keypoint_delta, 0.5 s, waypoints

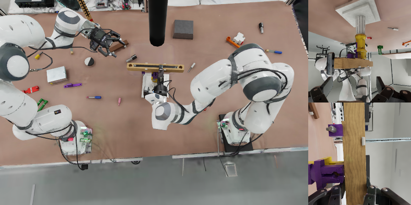R 36 887 472, 4 0 100, 1 -100 0, 39. L -191 846 566, 84 32 -44, 46 1 89, 84. Camera 1164, 0 96 29, 100 0 0

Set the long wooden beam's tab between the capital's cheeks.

R533499512437463493437540494 L500500500502500504498500496
